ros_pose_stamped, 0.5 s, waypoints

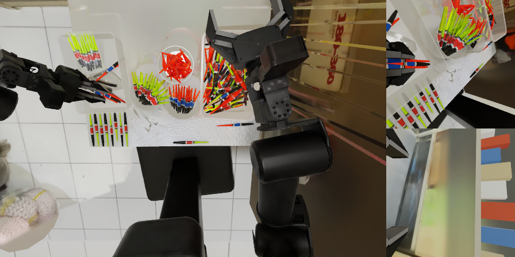R 461 -221 279, 96 15 -24, 15 -99 0, 107. L 316 159 70, -41 -57 -71, -81 59 0, 16. Camera 344 -122 699, -26 4 -96, -13 -99 0
right_pose: {position: {x: 0.4611, y: -0.2207, z: 0.2795}, orientation: {x: -0.786, y: -0.058, z: -0.614, w: 0.048}}
right_gripper: {position: 0.1066}
left_pose: {position: {x: 0.3164, y: 0.1589, z: 0.0698}, orientation: {x: 0.418, y: -0.823, z: 0.175, w: 0.341}}
left_gripper: {position: 0.0163}

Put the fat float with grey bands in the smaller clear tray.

left_pose: {position: {x: 0.3175, y: 0.1576, z: 0.0537}, orientation: {x: 0.420, y: -0.822, z: 0.175, w: 0.342}}
left_gripper: {position: 0.0346}
